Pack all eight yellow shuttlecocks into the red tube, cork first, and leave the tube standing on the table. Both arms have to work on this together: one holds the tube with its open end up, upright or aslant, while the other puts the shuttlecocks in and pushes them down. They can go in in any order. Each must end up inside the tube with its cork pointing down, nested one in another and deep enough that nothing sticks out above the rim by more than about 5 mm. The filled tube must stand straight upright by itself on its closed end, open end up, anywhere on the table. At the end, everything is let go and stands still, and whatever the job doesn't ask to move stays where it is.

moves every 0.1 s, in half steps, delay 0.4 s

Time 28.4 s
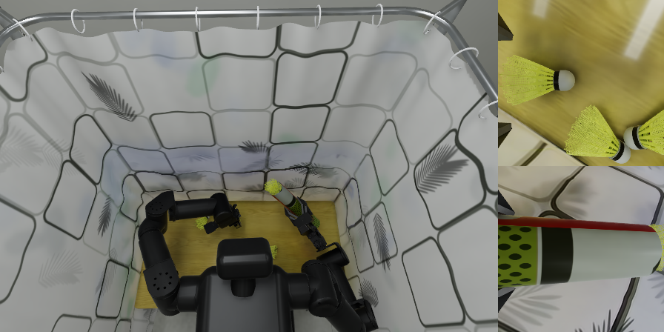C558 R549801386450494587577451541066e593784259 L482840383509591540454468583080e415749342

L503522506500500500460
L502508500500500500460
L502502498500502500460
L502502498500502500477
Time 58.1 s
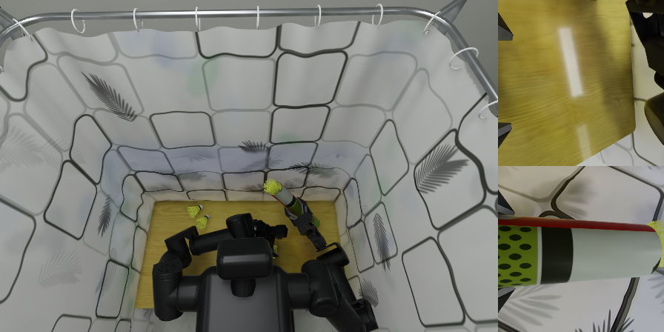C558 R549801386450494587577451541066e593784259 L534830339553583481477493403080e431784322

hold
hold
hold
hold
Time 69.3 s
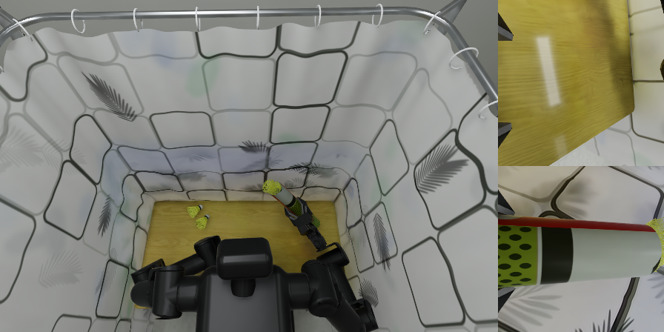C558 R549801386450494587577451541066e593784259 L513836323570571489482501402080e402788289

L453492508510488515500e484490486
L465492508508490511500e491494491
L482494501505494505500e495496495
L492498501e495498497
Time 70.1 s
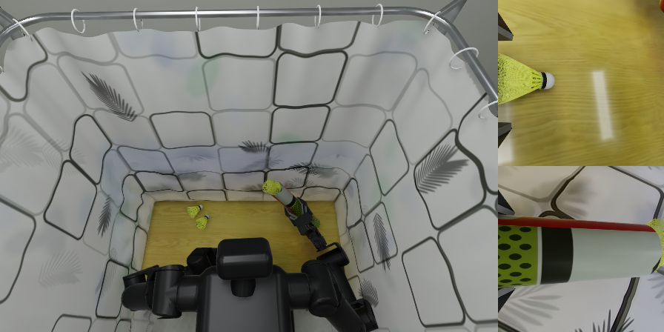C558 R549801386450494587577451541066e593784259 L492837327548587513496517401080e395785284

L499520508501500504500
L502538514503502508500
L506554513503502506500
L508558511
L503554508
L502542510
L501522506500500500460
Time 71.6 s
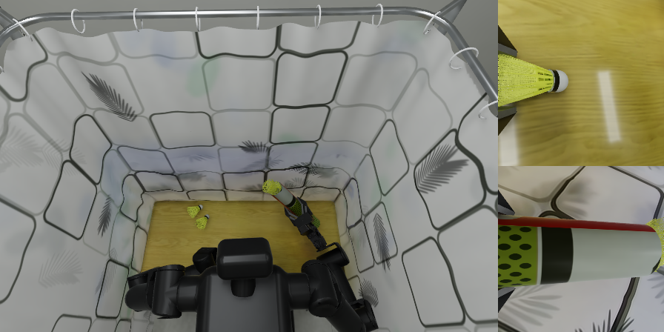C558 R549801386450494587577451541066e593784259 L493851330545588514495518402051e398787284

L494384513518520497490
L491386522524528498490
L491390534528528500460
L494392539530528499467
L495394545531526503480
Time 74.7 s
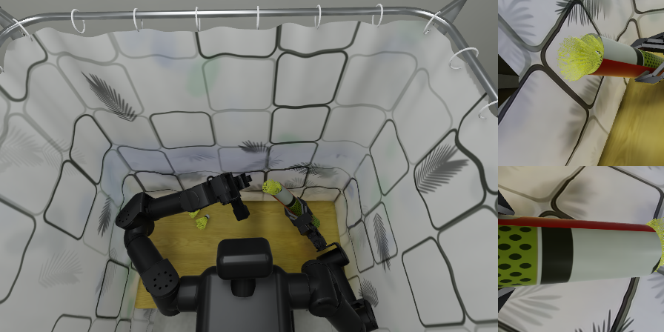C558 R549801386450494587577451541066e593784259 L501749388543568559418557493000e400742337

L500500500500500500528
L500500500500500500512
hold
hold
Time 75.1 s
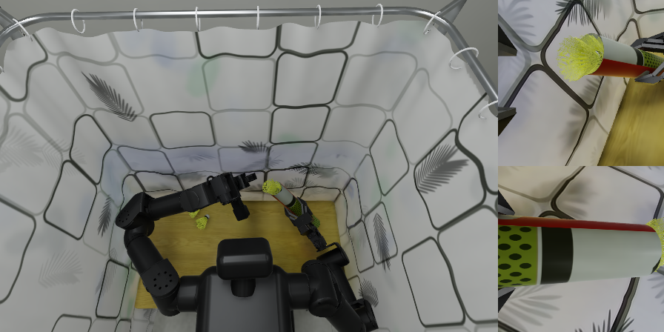C558 R549801386450494587577451541066e593784259 L501749388543568559418557493061e400742337

hold
hold
hold
hold
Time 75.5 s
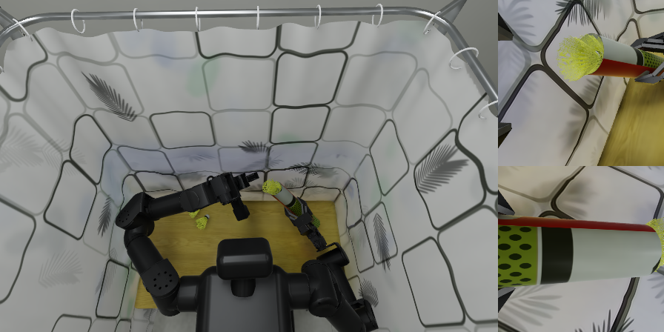C558 R549801386450494587577451541066e593784259 L501749388543568559418557493080e400743337

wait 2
L500514498496498499500e500508498
L499552494485492496500e503528491
L499606484471486495500e505556483
L498656464456480493500e507580470
L496690440444474493500e507596456
L494712410436470494500e509606442
L493718380435468496500e511608427
L491712352433468499500e511602415
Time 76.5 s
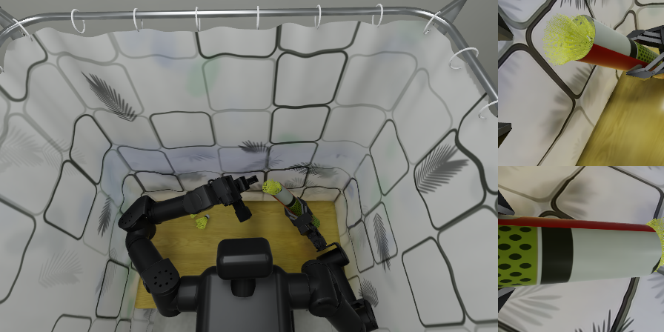C558 R549801386450494587577451541066e593784259 L501758387541573555421558483080e400747336

L490690334436470502500e510590409
L487660330442472505500e510574409
L491624339450476506500e509558418
L493586367460482504500e506540434
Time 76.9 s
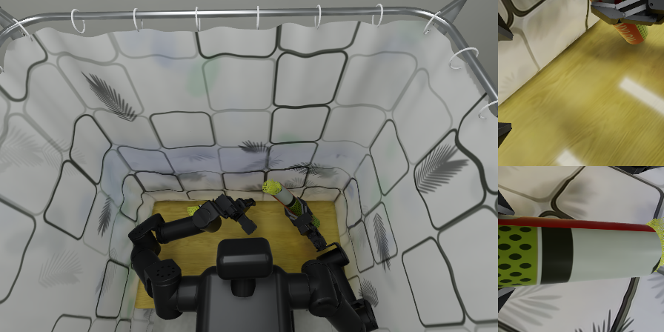C558 R549801386450494587577451541066e593784259 L498803369535590526434543439080e402769323

L497548415476490502500e504524459
L501518465490498500500e501510482
L501502492
hold
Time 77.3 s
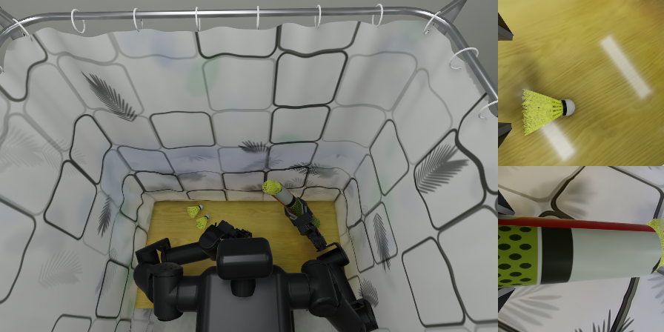C558 R549801386450494587577451541066e593784259 L496833338529596497447513416080e404782307

hold
hold
L499518504502498500500
L497540509502496500500
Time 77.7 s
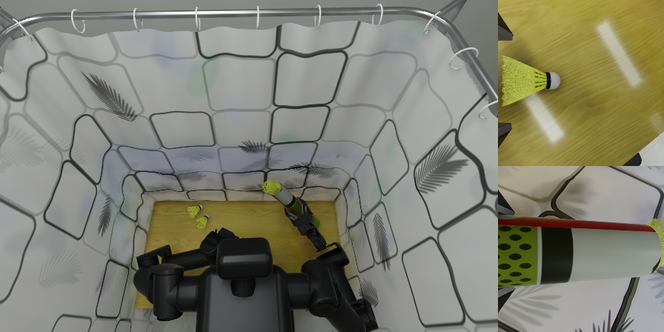C558 R549801386450494587577451541066e593784259 L495837331529595490449507414080e404785303

L497558505
L499562504
L502552502
L500542502
L502522500500498500460
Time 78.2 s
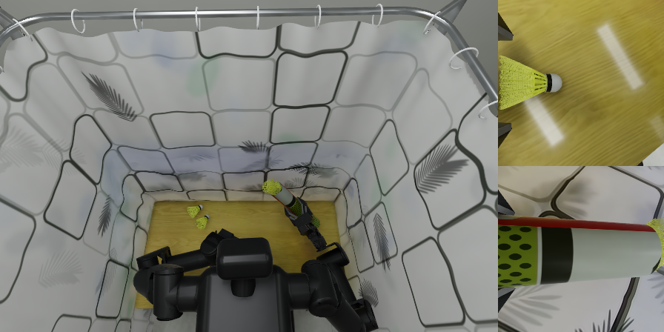C558 R549801386450494587577451541066e593784259 L495842332530595491450508414080e404786302

L500508498500498500460
L502502500500500500460
L502500500500500500476
L500500500502500500479
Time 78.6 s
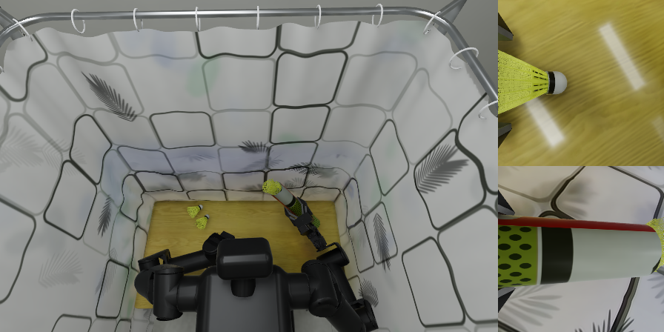C558 R549801386450494587577451541066e593784259 L495851332530595491451507413075e405787300

L500500500502500500479
L500500500500500500479
L498454502504504499490
L499408506508508497490
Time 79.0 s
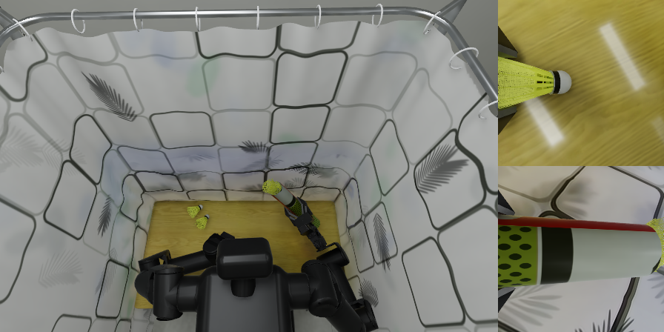C558 R549801386450494587577451541066e593784259 L495852332530595491451507413049e405787300

L504384526519518491490
L502386540526522488490
L499432531519514493490
L500476512508504497490
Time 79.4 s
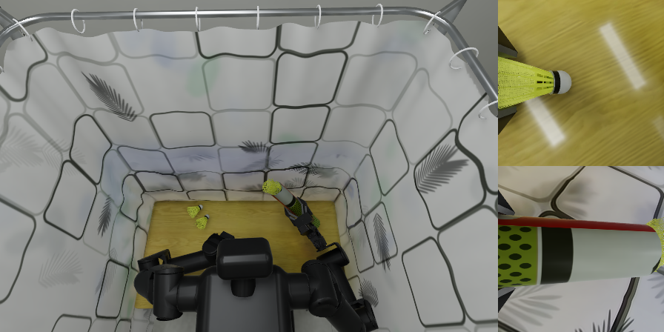C558 R549801386450494587577451541066e593784259 L495846332530595492450509414049e404786300

hold
hold
L501458522514508496490
L503416544527518494490
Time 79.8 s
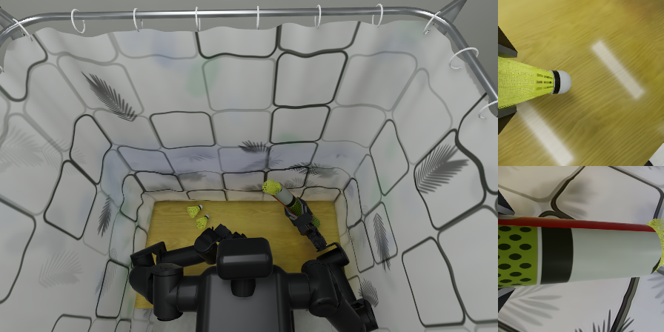C558 R549801386450494587577451541066e593784259 L496829337535594500442522422049e400781305

L502394566536518494490
L503396570538516494490
L505400570540516496490
L505400572540514498490
L507400572538512500490
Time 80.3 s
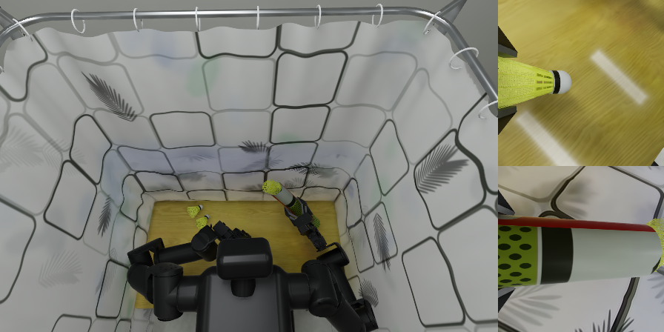C558 R549801386450494587577451541066e593784259 L496819342538592508437532430049e398778308

L506400574539510502490
L507398572541510502490
L507398570541510504490
L507398570539510506490
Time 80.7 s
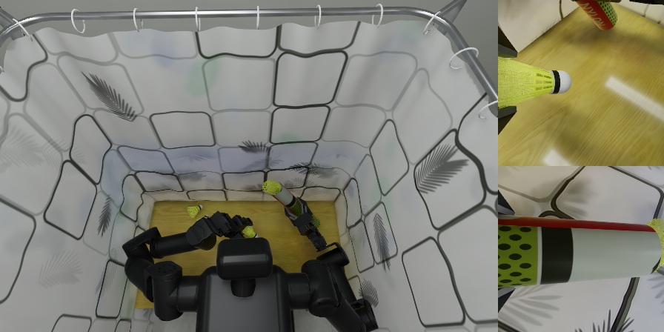C558 R549801386450494587577451541066e593784259 L497799356541587528431550448049e396771315

L507396570540508508490
L507394568540508508490
L508394564540508508490
L508390562540506510490
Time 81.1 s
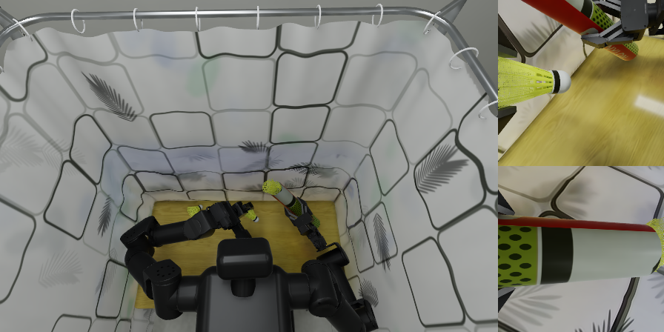C558 R549801386450494587577451541066e593784259 L499780369543577547426560469049e397764323

L507390560538506512490
L504430536523504506490
L500472514508500501490
hold
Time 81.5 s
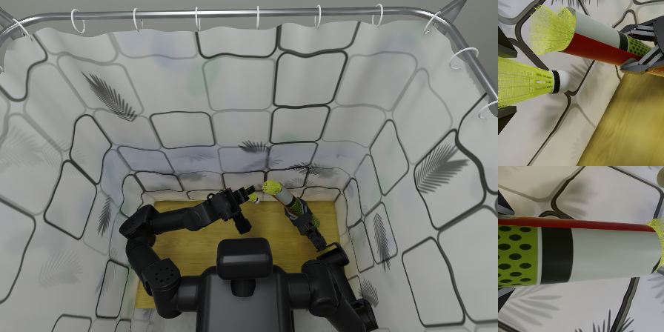C558 R549801386450494587577451541066e593784259 L500760382541565564421560490049e399755331

hold
hold
L518492513
L534486525
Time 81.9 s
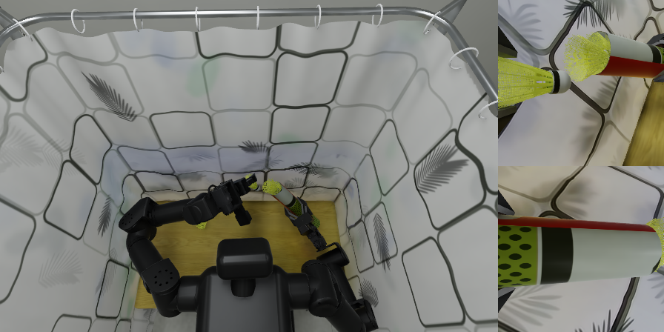C558 R549801386450494587577451541066e593784259 L501749388541557571419558500049e401749336

L544492523
L546504519
L544522511
L539532504
L540538496
L541540491
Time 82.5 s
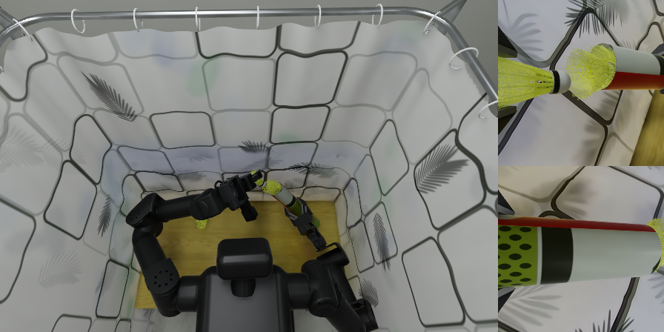C558 R549801386450494587577451541066e593784259 L508747391540557571419558500049e407748339

L541540489
L541538489
L533532493
L523528494
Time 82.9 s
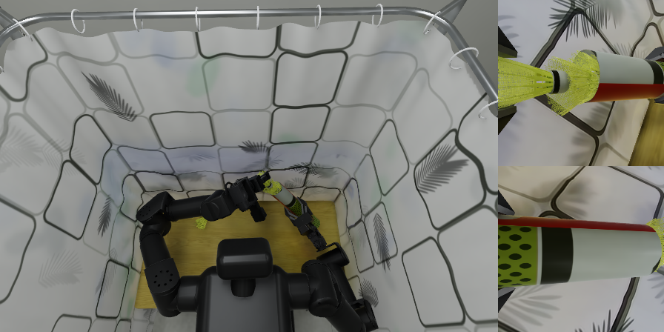C558 R549801386450494587577451541066e593784259 L516753392540557572418558500049e414751342

L515526496
L515526494
L514522496
L512518496
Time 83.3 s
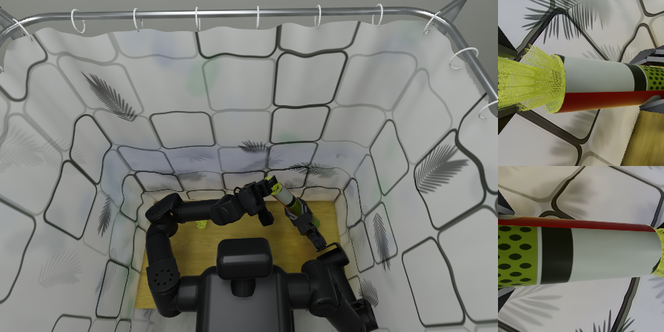C558 R549801386450495587577451541066e593784259 L522759391540557572419558500049e419754342

L510512496
L508510497
L506506497500502500532
L504504497500502500532
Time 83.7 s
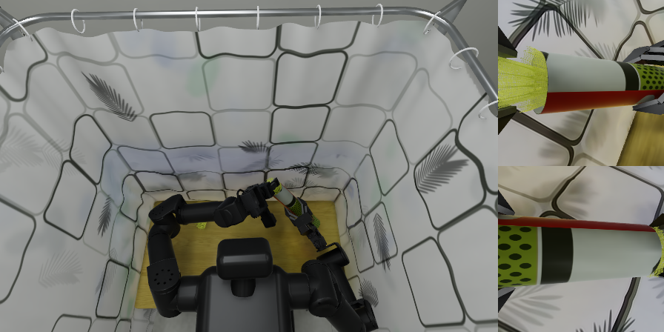C558 R549801386450495587577451541066e593784259 L525762390540557572418558499049e421756342

L502502498500500500526
L502502498500500500508
hold
hold
